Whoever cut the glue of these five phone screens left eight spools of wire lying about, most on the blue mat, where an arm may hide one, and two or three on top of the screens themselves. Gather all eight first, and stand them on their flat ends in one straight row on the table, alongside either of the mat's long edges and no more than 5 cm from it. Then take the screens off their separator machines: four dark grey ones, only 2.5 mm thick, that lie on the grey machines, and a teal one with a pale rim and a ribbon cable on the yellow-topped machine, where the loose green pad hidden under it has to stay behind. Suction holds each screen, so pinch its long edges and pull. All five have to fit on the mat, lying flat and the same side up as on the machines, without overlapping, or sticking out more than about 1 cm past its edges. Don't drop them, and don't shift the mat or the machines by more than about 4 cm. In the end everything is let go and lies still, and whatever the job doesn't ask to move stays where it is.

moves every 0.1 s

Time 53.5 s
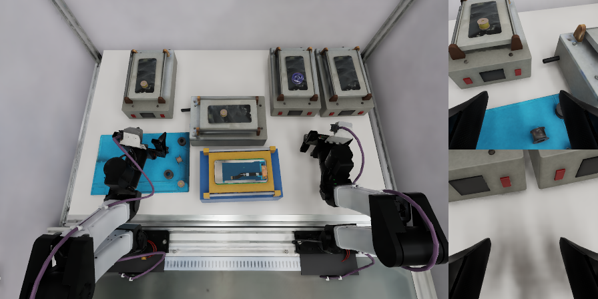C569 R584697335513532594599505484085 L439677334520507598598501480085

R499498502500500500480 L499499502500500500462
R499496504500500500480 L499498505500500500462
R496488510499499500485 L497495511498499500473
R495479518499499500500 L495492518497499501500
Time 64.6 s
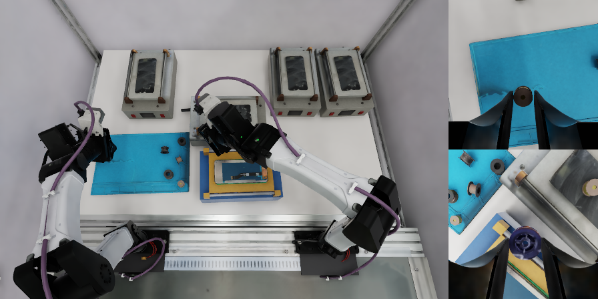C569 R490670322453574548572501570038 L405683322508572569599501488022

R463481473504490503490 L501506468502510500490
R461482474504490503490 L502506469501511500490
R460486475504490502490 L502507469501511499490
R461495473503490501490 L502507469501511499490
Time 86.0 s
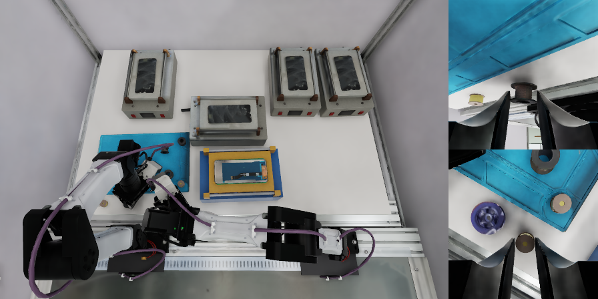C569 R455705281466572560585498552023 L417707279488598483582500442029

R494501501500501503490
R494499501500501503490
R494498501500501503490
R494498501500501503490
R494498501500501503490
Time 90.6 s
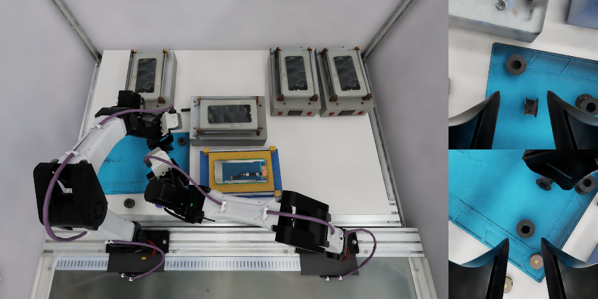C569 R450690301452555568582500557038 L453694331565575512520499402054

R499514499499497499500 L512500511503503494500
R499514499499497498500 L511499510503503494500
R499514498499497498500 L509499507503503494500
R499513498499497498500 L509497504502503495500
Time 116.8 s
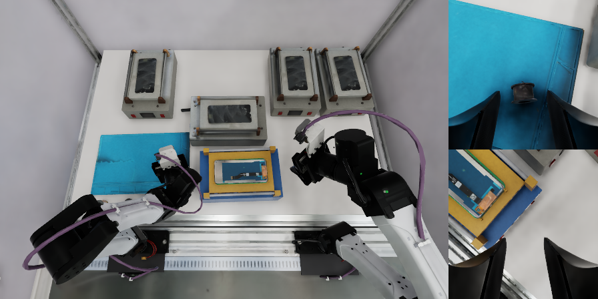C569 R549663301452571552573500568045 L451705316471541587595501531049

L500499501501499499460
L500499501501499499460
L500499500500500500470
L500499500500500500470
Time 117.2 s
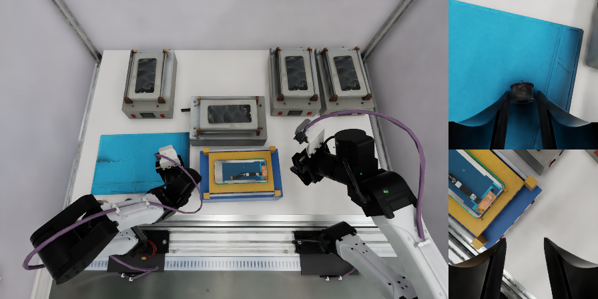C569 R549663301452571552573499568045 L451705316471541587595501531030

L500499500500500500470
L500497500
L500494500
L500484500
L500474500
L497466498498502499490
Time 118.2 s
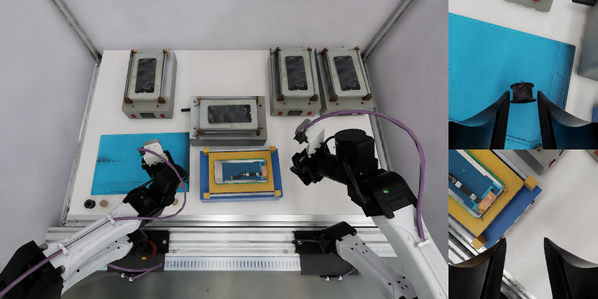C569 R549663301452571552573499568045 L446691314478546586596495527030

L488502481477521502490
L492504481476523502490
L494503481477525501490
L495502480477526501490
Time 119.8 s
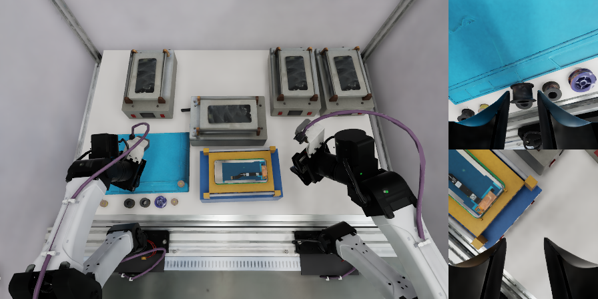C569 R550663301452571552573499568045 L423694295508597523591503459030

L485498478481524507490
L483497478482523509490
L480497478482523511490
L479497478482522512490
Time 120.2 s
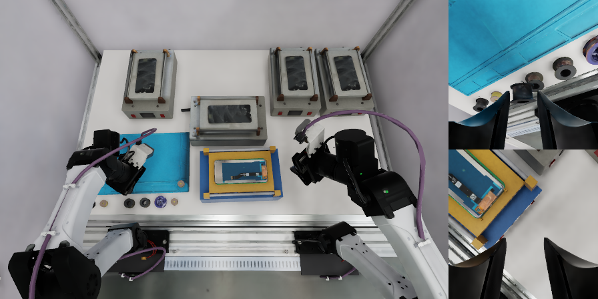C569 R550663301452571552573499568045 L418695290502600506581502442030

L478497479483522513490
L478497480484521513490
L479498480484521513490
L480501480486518512490
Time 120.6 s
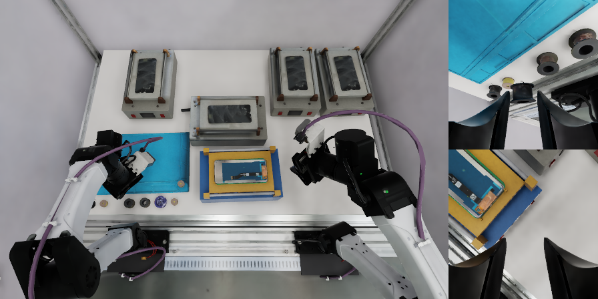C569 R550663301452571552573500568045 L411695286489599495571504429030

L482504479487515510490
L487505479489512507490
L490505483491509504490
L492505486494507502490
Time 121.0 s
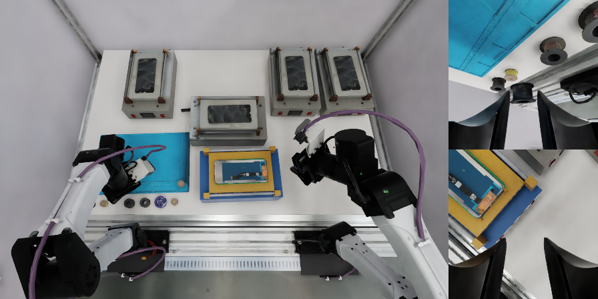C569 R550663301452571552573499568045 L407696282481598489563504423030

L493506488495505501490
L494505489496504501490
L496505491497504500490
L497506492497503500490
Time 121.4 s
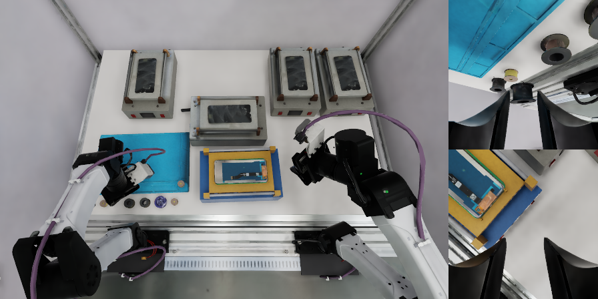C569 R550663301452571552573499568045 L405698281480597488561503421030

L498508492497502500490
L499506492497502500490
L500504493497502499490
L500502493497502499490
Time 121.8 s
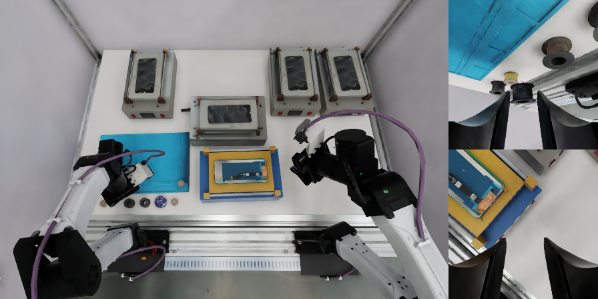C569 R550663301452571552573499568045 L405700281480597489561504421030

L500501493496502499490
L501501493496502499490
L502501492496502499490
L502501492496502499490
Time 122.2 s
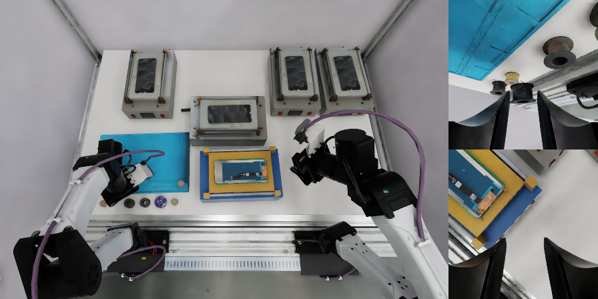C569 R550663301452571552573499568045 L404700281480597489561503421030

L502501492496501499490
L501500494497501499490
L501499496
L501500498
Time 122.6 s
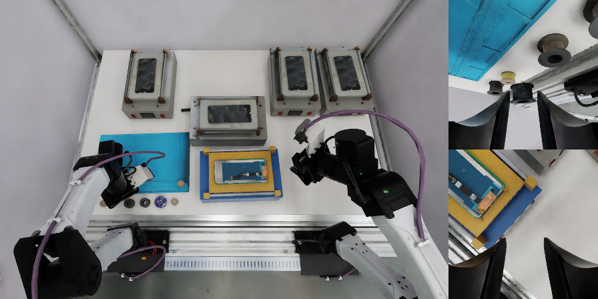C569 R550663301452571552573499568045 L405700279480597487560501420030

hold
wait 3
L501502500
L501504500
L502509500
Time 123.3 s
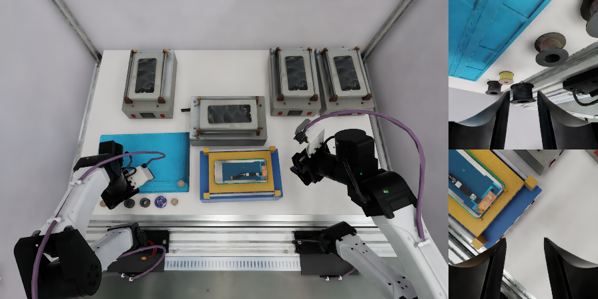C569 R550663301452571552573499568045 L405700278480597485560500420030

L502512501
L502512503
L501511506503500501490
L501510508504500501490
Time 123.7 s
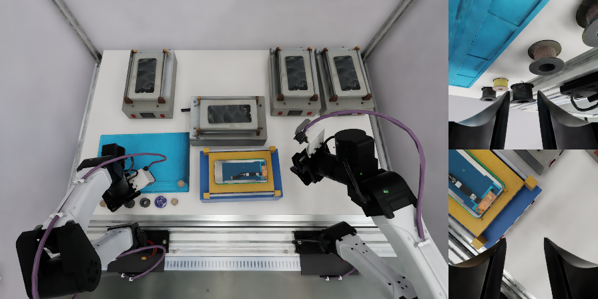C569 R550663301452571552573500568045 L405703277481597483560498420030

L500510508504500501490
L500510507504499501490
L501510508504499501490
L501508508504499501490
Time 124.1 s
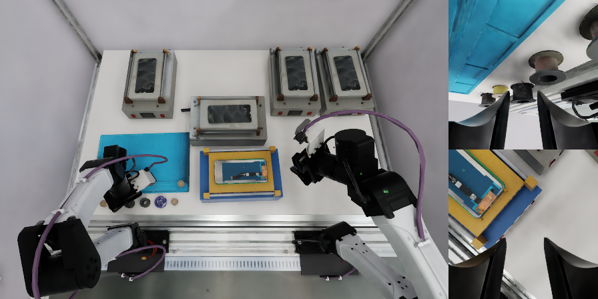C569 R550663301452571552573500568045 L405706277481597483560498420030

L501505508503499501490
L501503507504499501490
L501502507503499501490
L501501506503499500490
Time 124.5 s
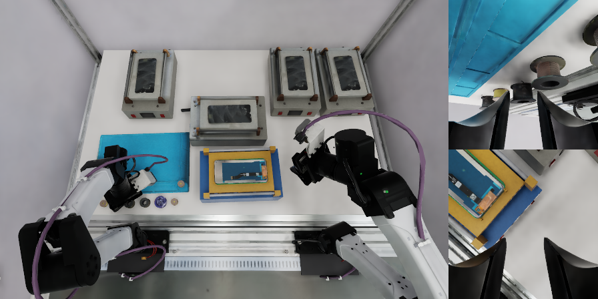C569 R550663301452571552573499568045 L405707277480597484560498420030

L501501506503499500490
L501500505503500500490
L500500504
L500500503
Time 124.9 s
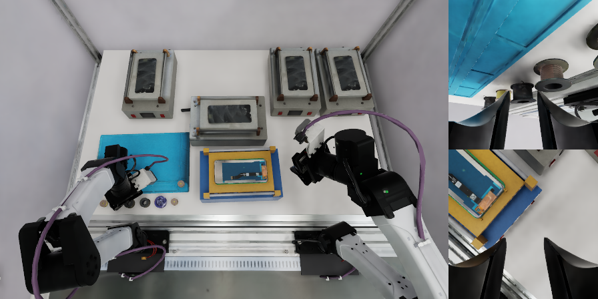C569 R550663301452571552573499568045 L405707278480597485560500420030

hold
hold
hold
hold
L500499500500500500517
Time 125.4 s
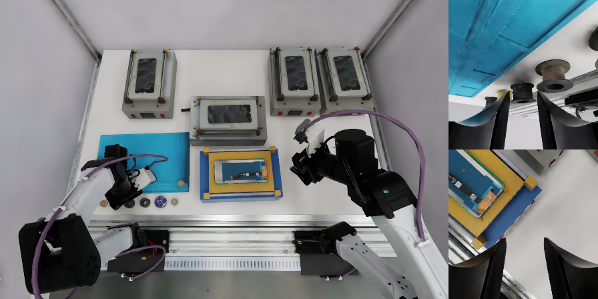C569 R550663301452571552573499568045 L405707279480597486560501420030

L500499499500500500517
L500496499500500500517
L500494499
L502482499501500498500
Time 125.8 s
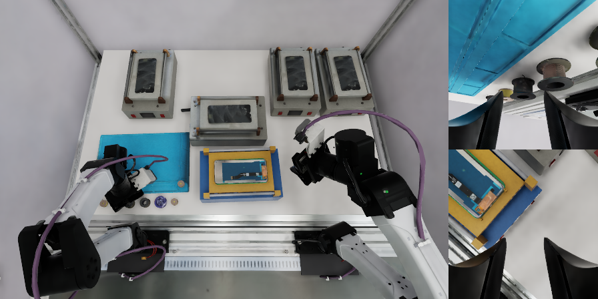C569 R550663301452571552573500568045 L405706279480597487560502420047

L504471500501500497500
L516466504504500493500
L528467508506500489500
L539477507508500483500
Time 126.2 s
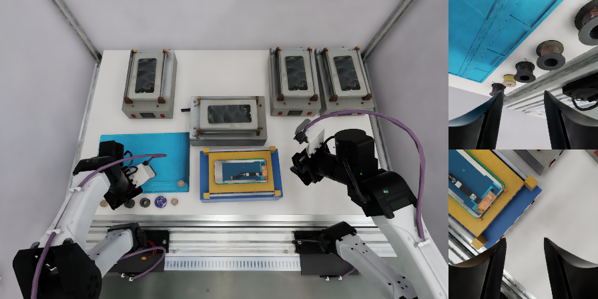C569 R550663301452571552573500568045 L409698281484599495559505419047

L544484506509499479500
L546489507512498477500
L548491511514498475500
L550493513515498475500
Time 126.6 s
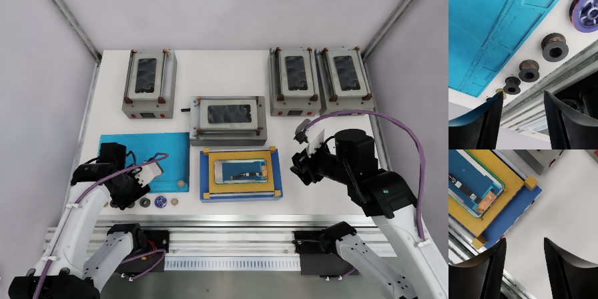C569 R550663301452571552573499568045 L420695283503600507560504420047

L551495514515498474500
L551498513515498474500
L550499514515498473500
L549499516516499474500
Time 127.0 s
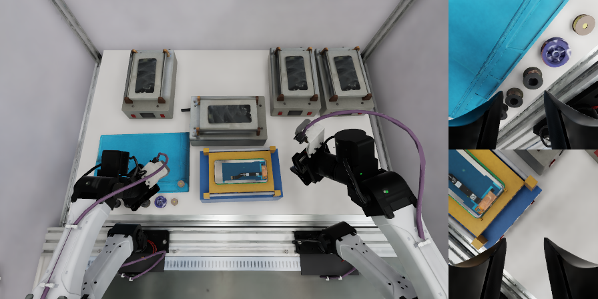C569 R550663301452571552573500568045 L432694285523595522562503421047

L548497518516499474500
L546496519516499475500
L544496519515499476500
L540495519515499478500
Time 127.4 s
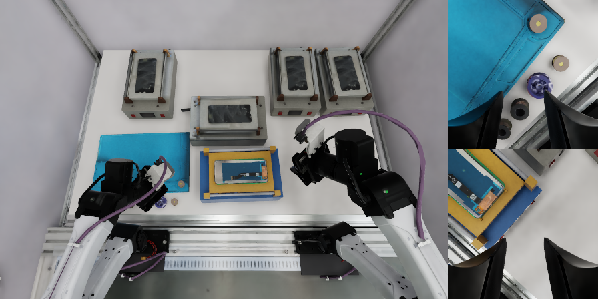C569 R550663301452571552573500568045 L443695287541584535563502422047

L537494519513500481500
L529493517511500485500
L525492517509500488500
L521492515508499490500
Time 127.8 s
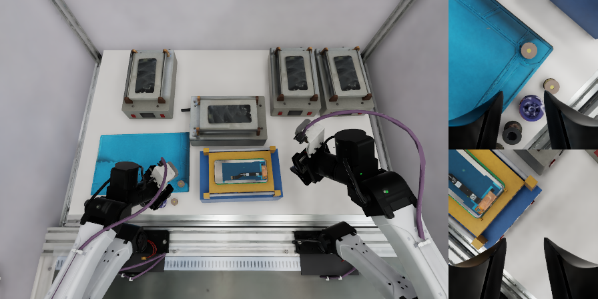C569 R550663301452571552573500568045 L450696289549577541563501423047

L520493513507500491500
L517494512506500493500
L515494512505500494500
L514495512505499495500
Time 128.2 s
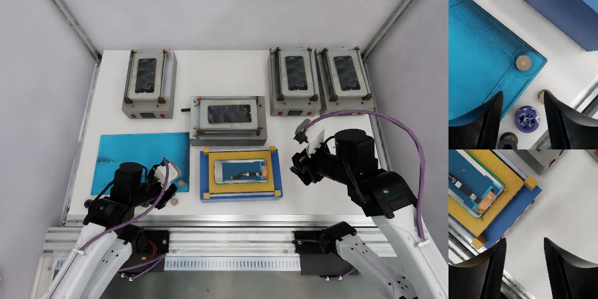C569 R550663301452571552573500568045 L454695290553573543563500422047

L513496512504499496500
L511498511504499497500
L507497511503499498500
L505498510503499498500
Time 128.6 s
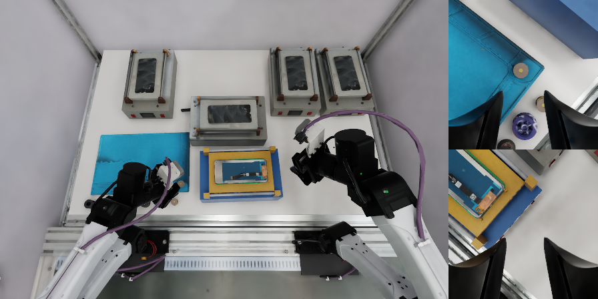C569 R550663301452571552573500568045 L456695291554572544563500422047

L504497509503499499500
L504497509503499499500
L503497508503499499500
L503498507
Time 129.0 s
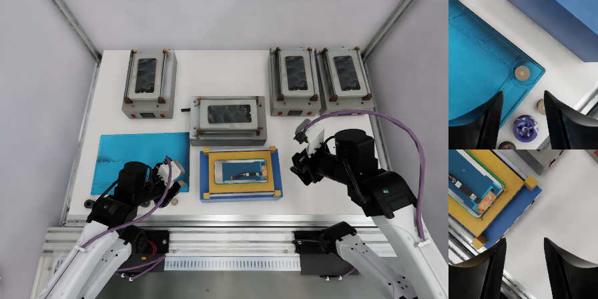C569 R550663301452571552573500568045 L457695292554571545563500423047

L502498505
L501499503
hold
hold
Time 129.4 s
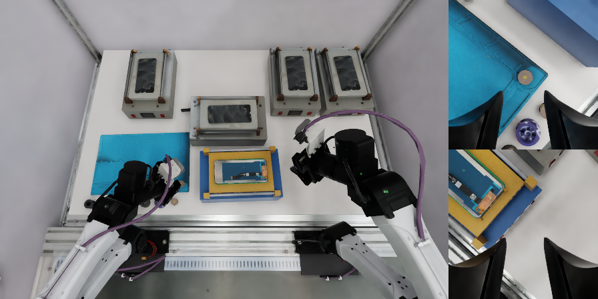C569 R550663301452571552573500568045 L457694293555570547564501423047

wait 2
L501503500
L503505501
L506510503
L509513506
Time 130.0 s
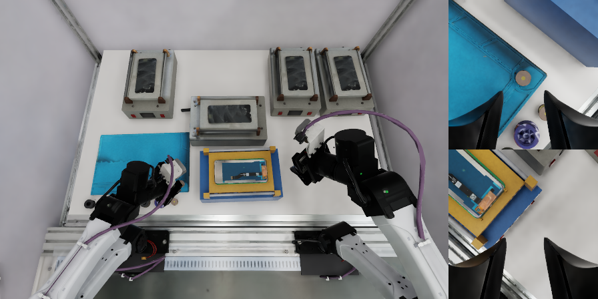C569 R550663301452571552573500568045 L458697293555571545563500422047

L507509507
L506508509
L505506510503499498500
L506506509503500498500
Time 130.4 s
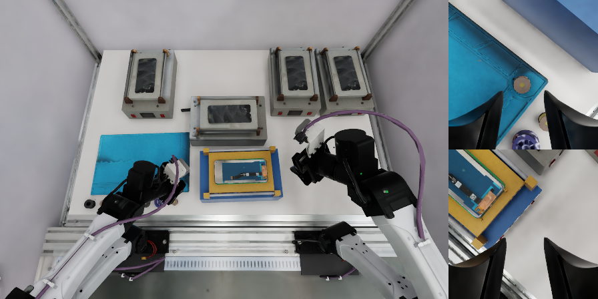C569 R550663301452571552573500568045 L460701294554571544563500423047

L505506507
L505504507503500499500
L505503506503500499500
L504501505
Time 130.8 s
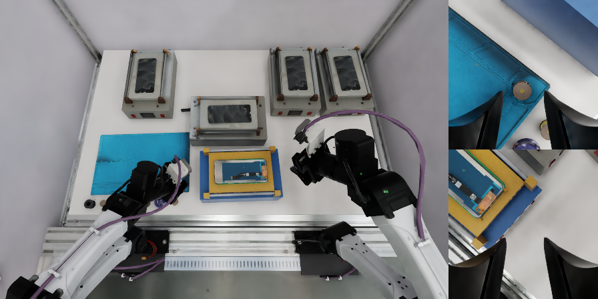C569 R550663301452571552573500568045 L461704295555571544563500422047

L503502505
L502503505
L501503504
L501501503
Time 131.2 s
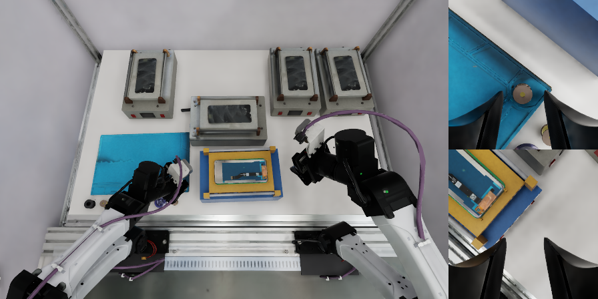C569 R550663301452571552573500568045 L461706295554571544563500422047

L501498503
L501497503
L501497502
L501498502
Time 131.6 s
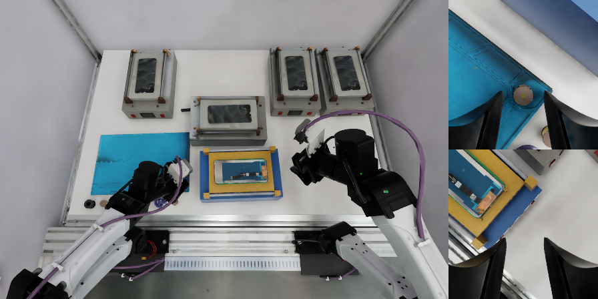C569 R550663301452571552573500568045 L461705296555571545563500422047

L501498502
L501498501
hold
hold
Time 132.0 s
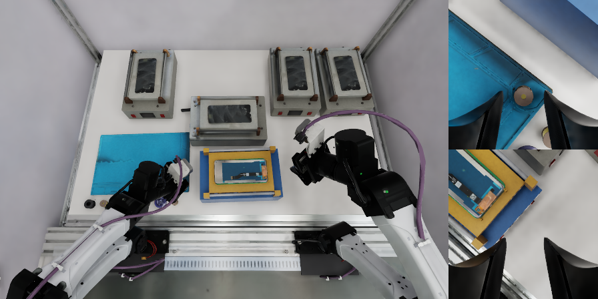C569 R550663301452571552573500568045 L461705296555570545563501422047

L500499500500500500460
L499500500500500500460
L500500500500500500464
L500500500500500500478
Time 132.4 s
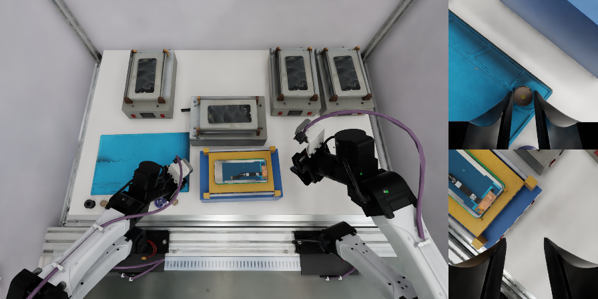C569 R550663301452571552573500568045 L461705296555570545563501423022

L499500500500500500478
L500500500500500500478
L500497500
L500494499
L500482499
L500472498500501500490
L503468494500508500490
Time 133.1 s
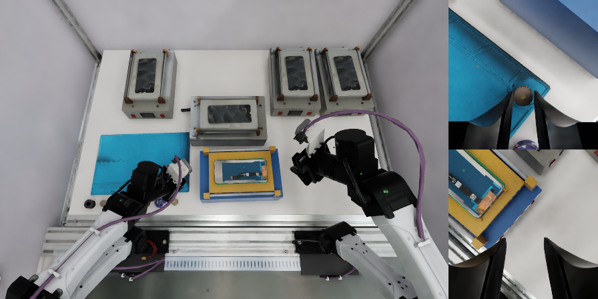C569 R550663301452571552573500568045 L461702296555570546563501422022

L506470488500516500490
L507483479498523501490
L509492472497528502490
L509496471498531501490
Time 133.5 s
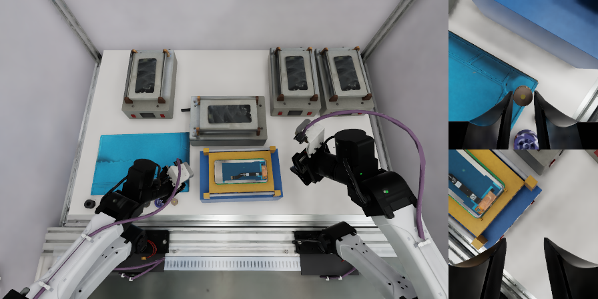C569 R550663301452571552573500568045 L463697291562570536549502413022

L510495472499532500490
L511497474500532499490
L511499475499532499490
L510501478500529498490
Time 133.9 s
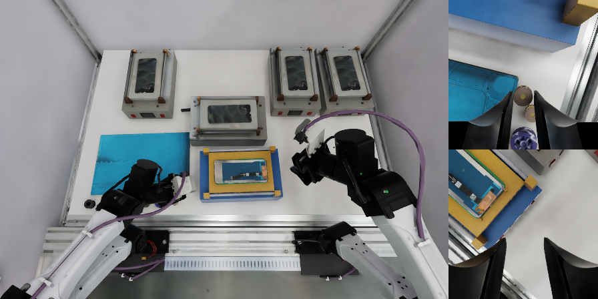C569 R550663301452571552573500568045 L465698285567572518524502403022

L510502480500526497490
L509504484500520496490
L508505487500515496490
L507505489499511497490
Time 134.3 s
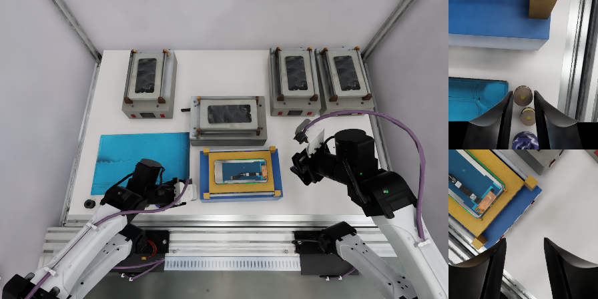C569 R550663301452571552573500568045 L466700282569572508508502400022

L505508490499508497490
L505508492499506497490
L505509492499505497490
L505506493498504497490
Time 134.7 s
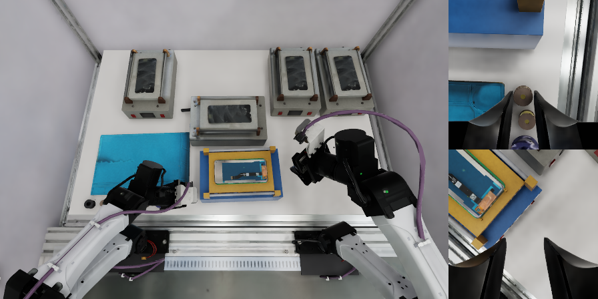C569 R550663301452571552573500568045 L466703281569572506506503400022

L505506494498504497490
L505506495498504497490
L504506494498504497490
L504504494498504497490
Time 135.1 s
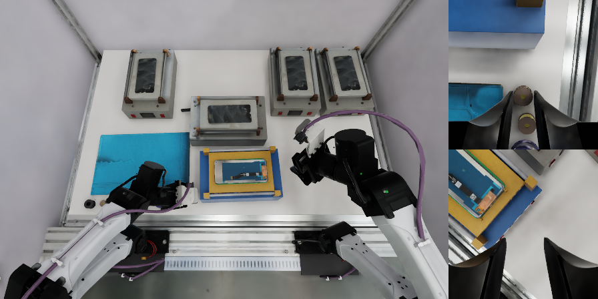C569 R550663301452571552573500568045 L466705281569572506505503400022

L504501494499503497490
L504499495499503497490
L504500494498503497490
L504499494498503497490
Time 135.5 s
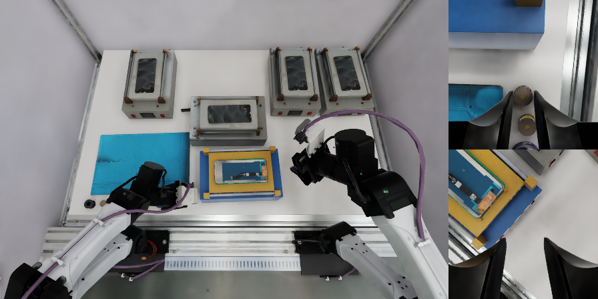C569 R550663301452571552573500568045 L466705281570571505505503400022

L503499494498503498490
L502500495498502498490
L501500496
L500501497
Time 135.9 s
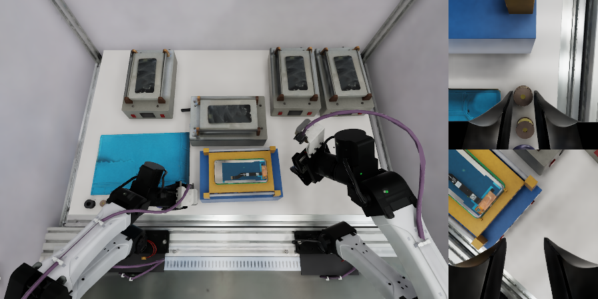C569 R550663301452571552573500568045 L467705280572570503503502400022

L499501498
L499502498
L499501499
hold
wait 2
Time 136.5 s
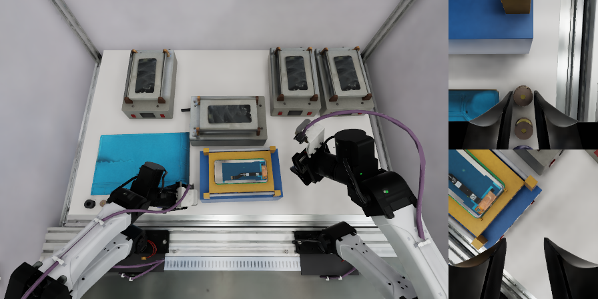C569 R550663301452571552573500568045 L467705280572569503502502400022

R503500503500500500539 L499500500500500501528
R505500507500500500539 L499500500500500501528
R512501517500500501529 L499498500500500500526
R517501526501500501500 L500495501
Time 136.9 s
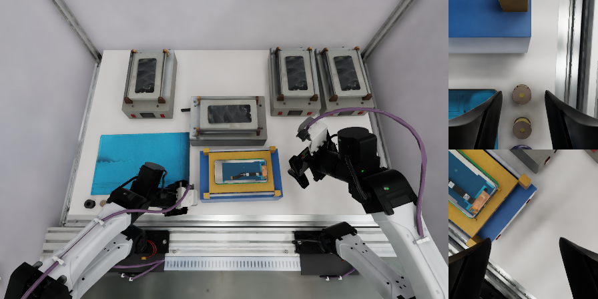C569 R553665303454572552575501566083 L467705279572570502502500400049

R520500534503501502500 L500488502501500499500
R519495539506501503500 L501481503501500498500
R518491542508502503500 L503470505502500497500
R519489544509503504500 L506460507503500496500
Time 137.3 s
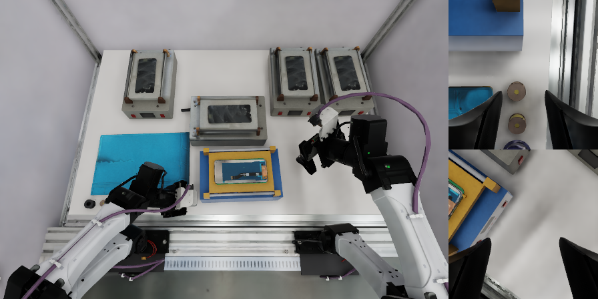C569 R561667313457572555580502560083 L467703278571570500502498400049

R520489545510505504500 L508456508503500495500
R521490546510505504500 L509457506501500496500
R521490546510506503500 L511460505500500495500
R521490547510506503500 L512461505499500495500
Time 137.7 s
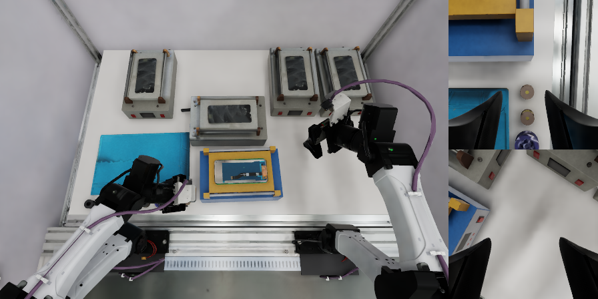C569 R569668324461568562585502552083 L469691281574567503502503400049

R522489548511507503500 L514462505498500495500
R523489548511508503500 L515461506498500494500
R524489548511508503500 L518462507498500494500
R524488548510509503500 L519463507499499494500
